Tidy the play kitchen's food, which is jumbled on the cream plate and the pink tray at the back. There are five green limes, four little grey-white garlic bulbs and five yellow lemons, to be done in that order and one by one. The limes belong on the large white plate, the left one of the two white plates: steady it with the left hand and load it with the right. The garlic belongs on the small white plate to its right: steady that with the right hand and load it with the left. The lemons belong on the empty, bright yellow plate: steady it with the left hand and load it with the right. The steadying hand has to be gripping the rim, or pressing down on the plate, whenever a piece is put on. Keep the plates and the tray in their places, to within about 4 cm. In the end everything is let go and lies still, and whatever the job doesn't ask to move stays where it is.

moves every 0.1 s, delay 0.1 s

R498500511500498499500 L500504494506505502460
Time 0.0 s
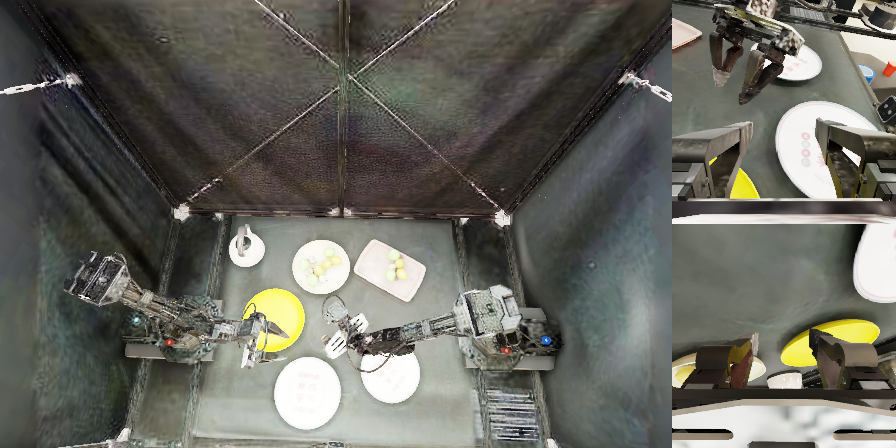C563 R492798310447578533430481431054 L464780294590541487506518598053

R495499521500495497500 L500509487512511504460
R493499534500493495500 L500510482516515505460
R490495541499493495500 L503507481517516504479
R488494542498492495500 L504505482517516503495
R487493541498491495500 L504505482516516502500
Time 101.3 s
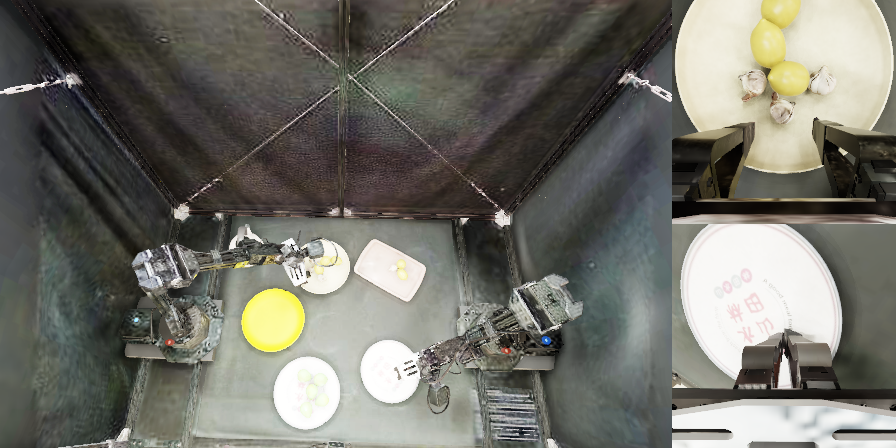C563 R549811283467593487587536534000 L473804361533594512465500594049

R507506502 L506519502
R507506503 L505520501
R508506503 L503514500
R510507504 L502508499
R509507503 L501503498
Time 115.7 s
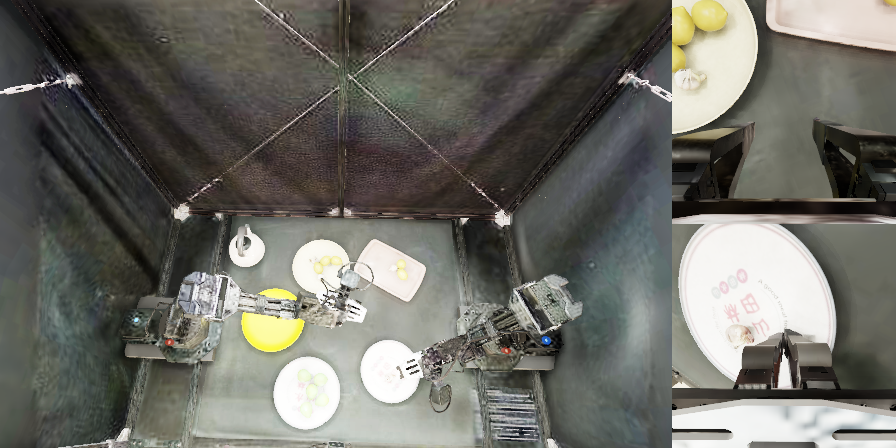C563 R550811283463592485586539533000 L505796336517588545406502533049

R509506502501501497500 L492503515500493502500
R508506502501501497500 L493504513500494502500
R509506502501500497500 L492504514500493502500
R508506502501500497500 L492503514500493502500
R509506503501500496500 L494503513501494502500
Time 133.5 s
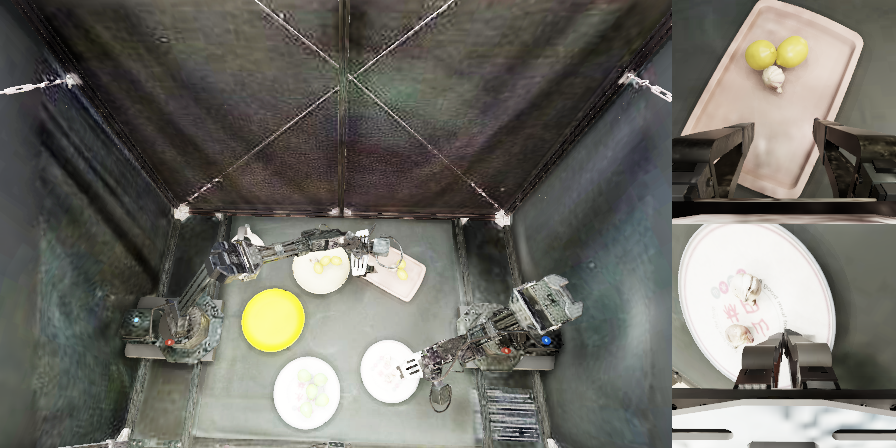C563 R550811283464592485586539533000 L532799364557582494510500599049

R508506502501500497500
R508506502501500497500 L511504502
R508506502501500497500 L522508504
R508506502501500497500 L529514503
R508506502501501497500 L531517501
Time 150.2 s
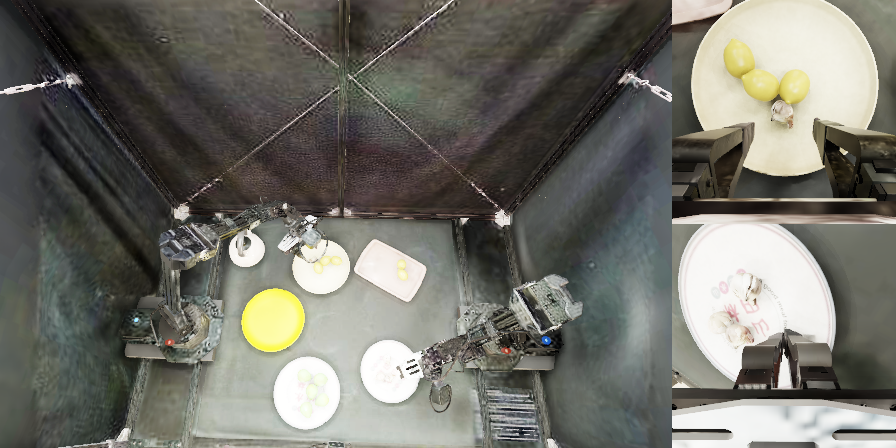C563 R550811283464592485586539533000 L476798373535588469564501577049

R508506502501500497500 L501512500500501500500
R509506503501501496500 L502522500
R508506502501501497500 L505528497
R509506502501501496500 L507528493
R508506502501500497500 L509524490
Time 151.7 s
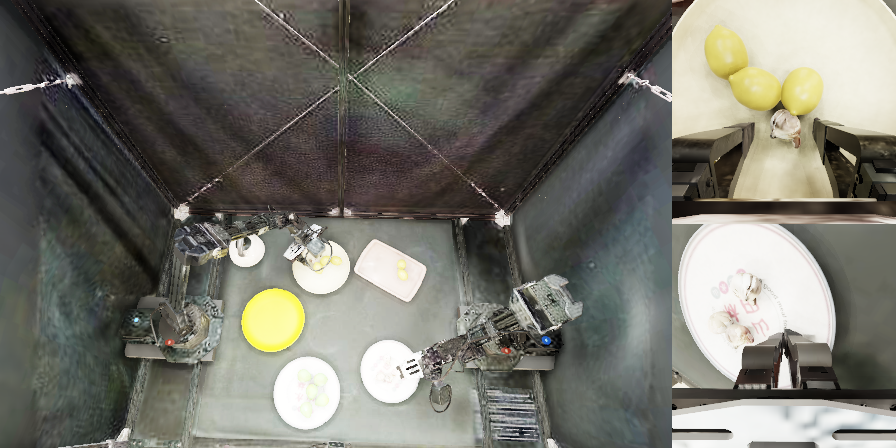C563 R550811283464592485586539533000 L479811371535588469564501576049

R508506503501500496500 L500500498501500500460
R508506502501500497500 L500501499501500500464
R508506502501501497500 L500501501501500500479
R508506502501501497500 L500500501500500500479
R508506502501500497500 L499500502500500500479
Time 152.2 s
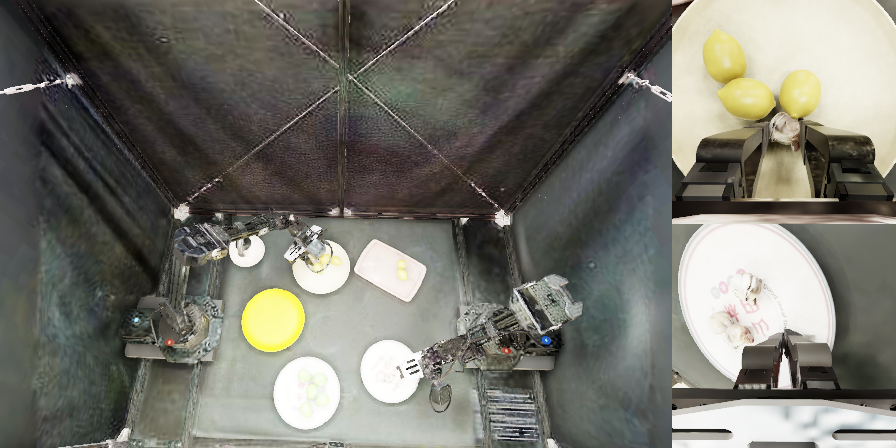C563 R550811283464592485586539533000 L479811370535588469565501576022

R508506502501500497500 L498491500
R508506502501500497500 L496481499
R508506502501500497500 L493468497
R508506502501500497500 L492457496
R508506502501500497500 L495468498
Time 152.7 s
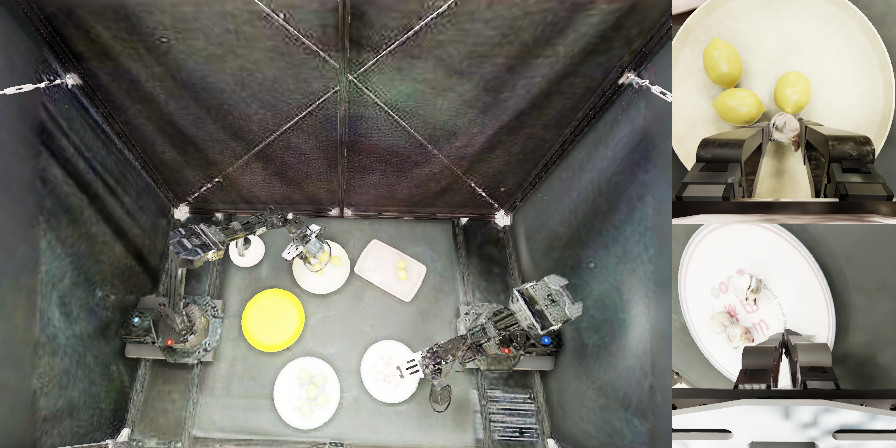C563 R550811283464592485586539533000 L478804369534589469566501575022

R508506502501500497500 L497482501
R508506502501500497500 L499492502
R508506502501500497500 L499494503
R508506502501500497500 L499494503
R508506502501500497500 L499494503
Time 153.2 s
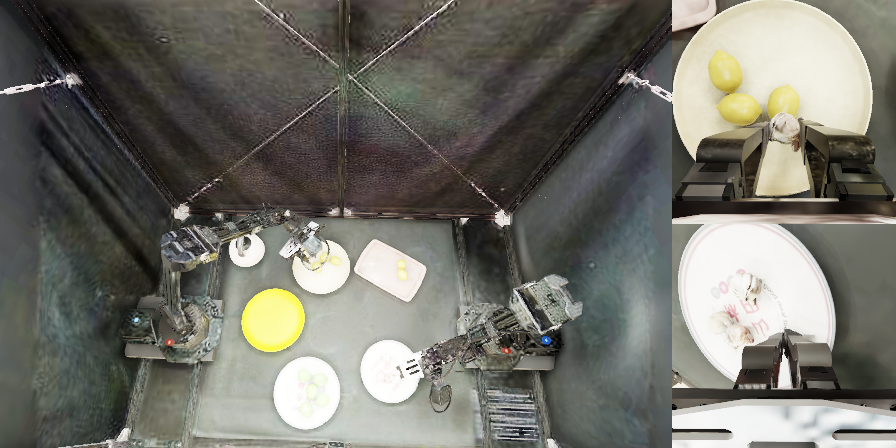C563 R550811283464592486586539533000 L477801368534589469566501575022

R508506502501500497500 L500495503
R508506502501500497500 L499497502
R508506502501500497500 L500499501
R508506502500500497500
R508506502501500497500
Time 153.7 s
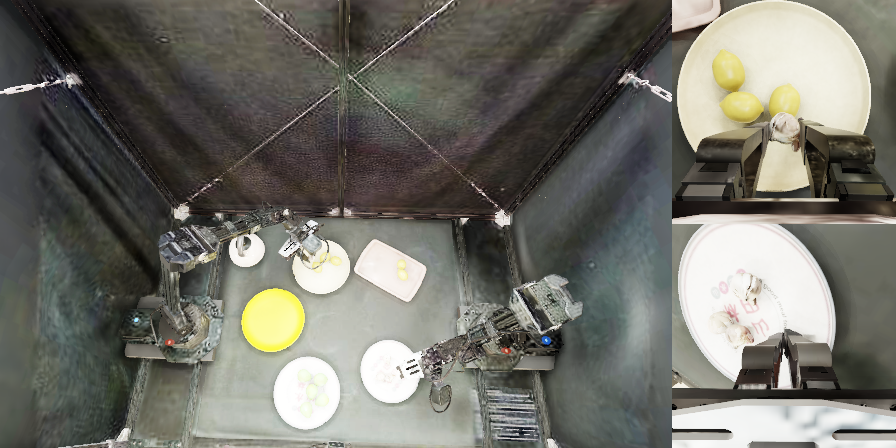C563 R550811283464592485586539533000 L477800369535588469565501576022

R508506502501501497500
R508506502501500497500
R509506502501500497500
R508506502501500497500
R509506502501500496500 L507499489
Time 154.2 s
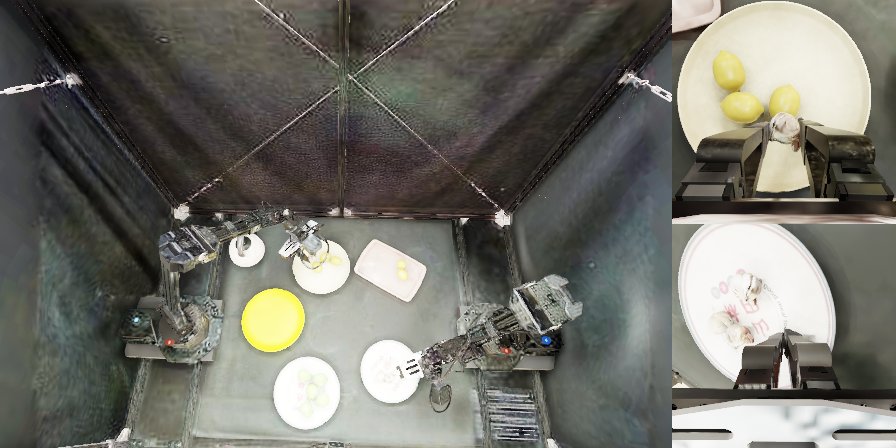C563 R550811283464592485586539533000 L477800369535588469565501576022

R508506502501500497500 L514497478500498500490
R508506502501500497500 L520496468
R508506502501500497500 L523496463500499499490
R508506502501500497500 L523498463500498499490
R509506503501501496500 L522499465501498500490
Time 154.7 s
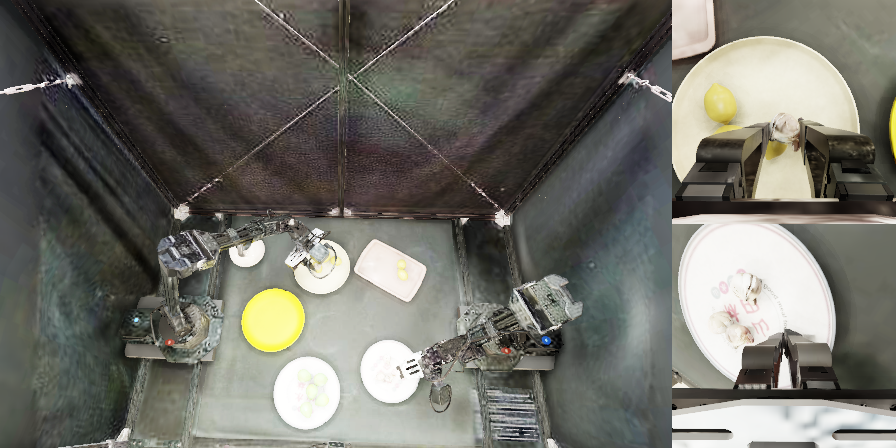C563 R550811283464592485586539533000 L484798358537588470561501579022

R508506502501500497500 L522499465501498500490
R508506502501500497500 L521499464500498499490
R508506502500500497500 L521500464500497499490
R509506503501501496500 L521500465500497499490
R508506502501501497500 L521501465501497500490
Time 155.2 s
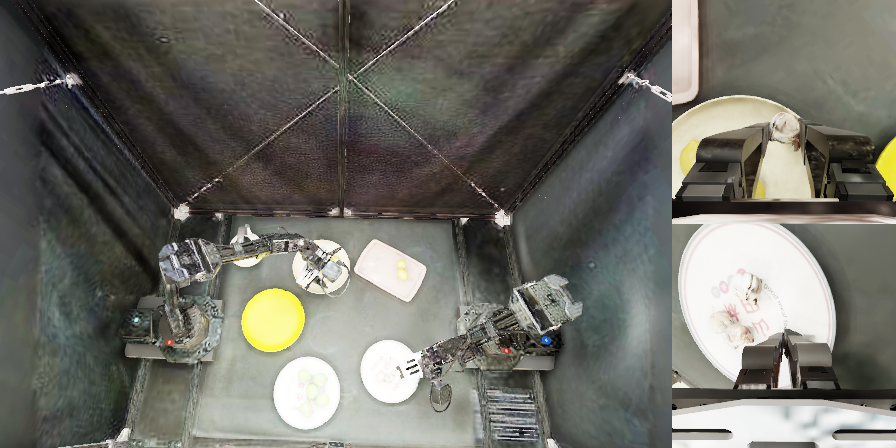C563 R550811283464592485586539533000 L494798344539588473556501583022

R508506502501500497500 L521501465501497500490
R508506502501500497500 L521501466501497499490
R508506502501500497500 L522501466501498499490
R508506502501500497500 L523502466501497499490
R508506502501500497500 L524502467501497499490
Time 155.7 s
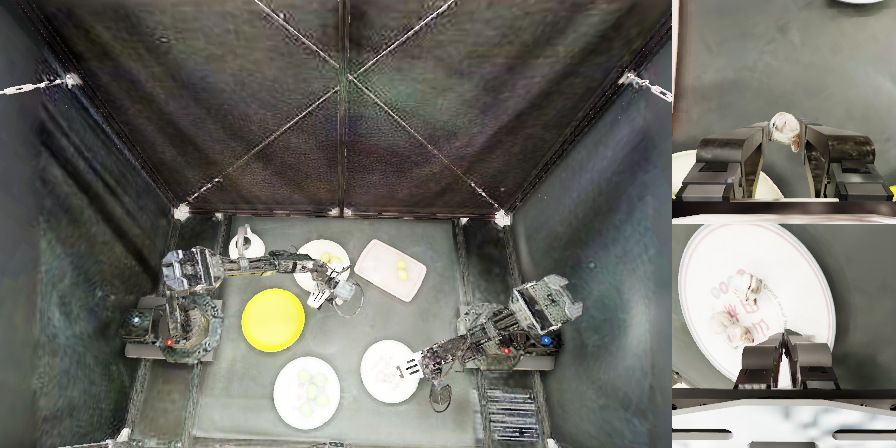C563 R550811283464592485586539533000 L502798329540588475550502587022

R509506502501500497500 L525503466501498499490
R508506502501500497500 L525502467502498499490
R508506502501500497500 L525502467502498499490
R509506502501500496500 L525502467502498498490
R508506502501500497500 L526502466502498498490
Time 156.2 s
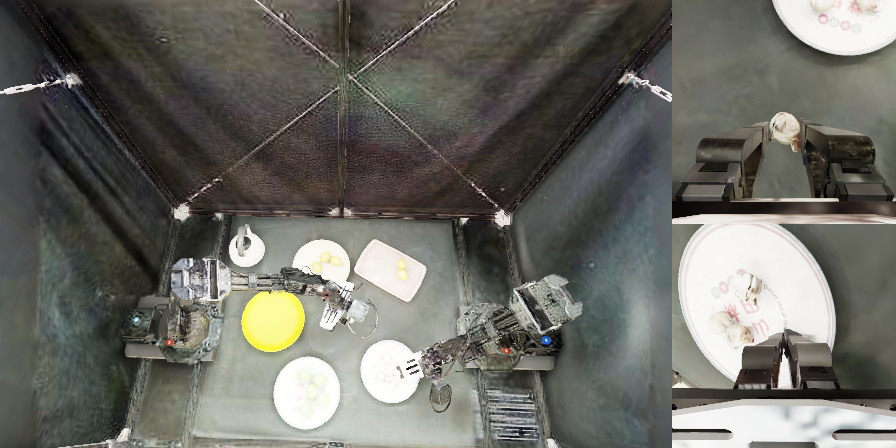C563 R550811283464592485586539533000 L511799315542588478544502590022

R508506502501500497500 L526501466502498498490
R509506502501500496500 L525502465501498498490
R509506502501501496500 L525501466501498498490
R508506502501501497500 L526502467
R507505502501500497500 L527504467502499498490
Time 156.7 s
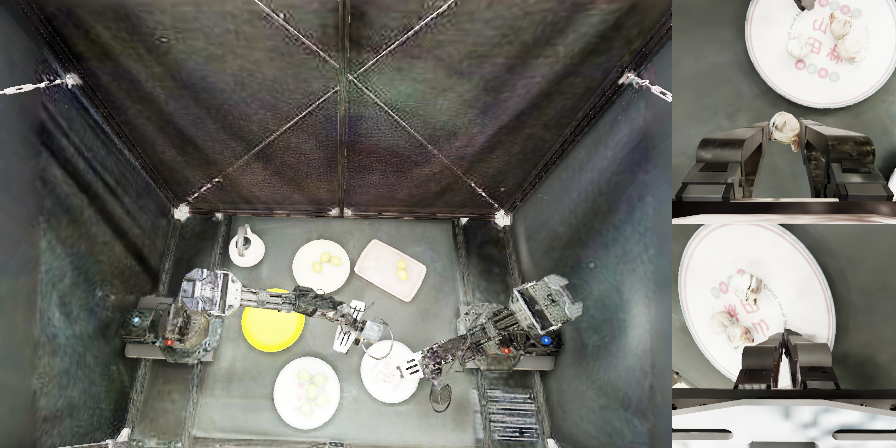C563 R550811283464592485586539533000 L520799302544588480538502593022

R508506502501500497500 L525508469
R508506502501500497500 L522510472502500498490
R508506502501500497500 L517509479
R508506502501500497500 L514510486
R508506502501500497500 L512510491
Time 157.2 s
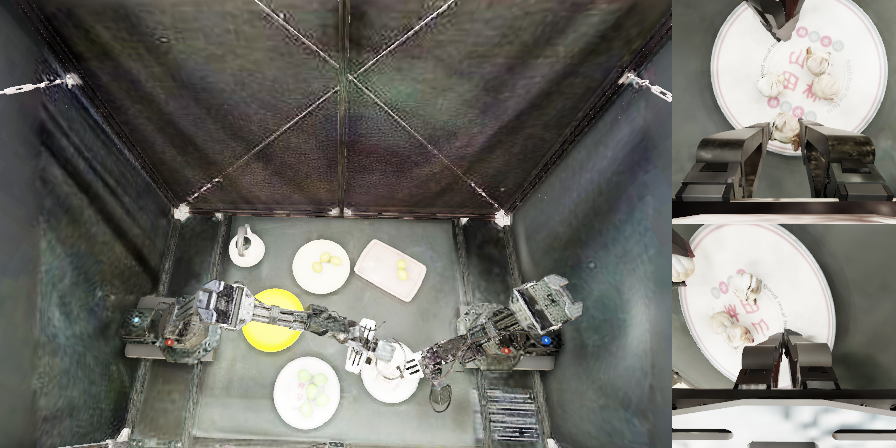C563 R550811283464592485586539533000 L527804291544588482535502593022

R508506502501500497500 L511510493
R509506502501500496500 L510509493
R508506502501500497500 L508505494
R508506502501500497500 L508504495
R509506502501500496500 L507504494
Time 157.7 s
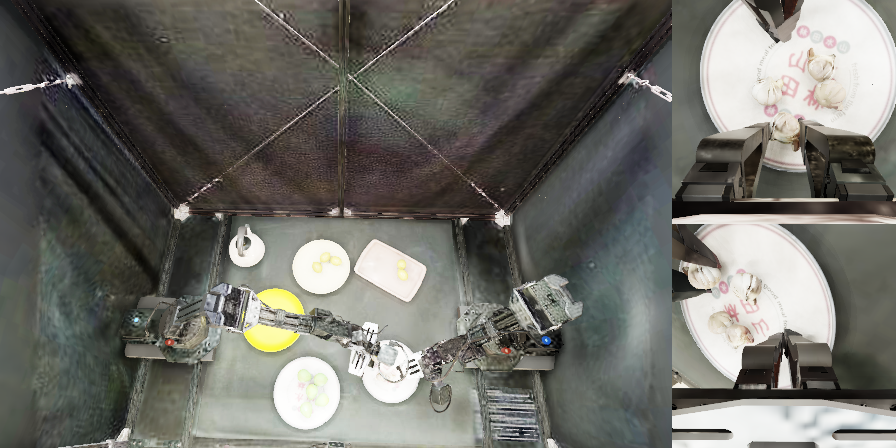C563 R550811283464592485586539533000 L529809290544588482535501594022

R508506502500501497500 L507505496
R508506502501500497500 L507506494
R508506502501500497500 L507503495
R509506502501500497500 L506501495501501498518
R509506502501500496500 L505501496501501498518
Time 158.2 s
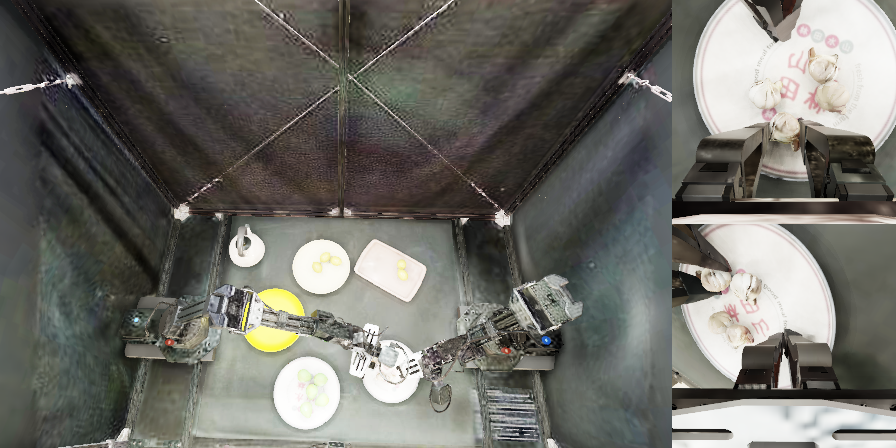C563 R550811283464592485586539533000 L530811289544588482535501594024

R507505502501500497500 L505500497501501498515
R508506502501500497500 L504501501
R508506502501500497500 L504500500
R508506502501500497500 L503501500
R508506502501500497500 L502500500
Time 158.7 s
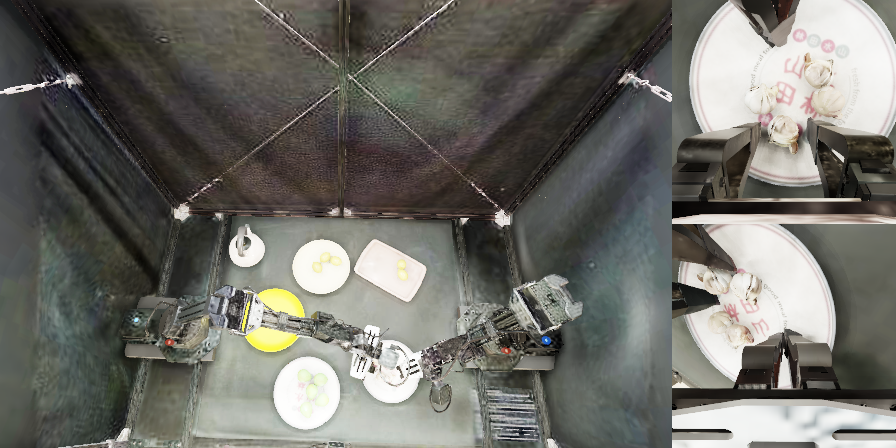C563 R550811283464592485586539533000 L531811289545587482536500593038

R508506502501501497500
R509506502501501496500
R509506502501500496500
R508506503501500497500
R508506503501500497500
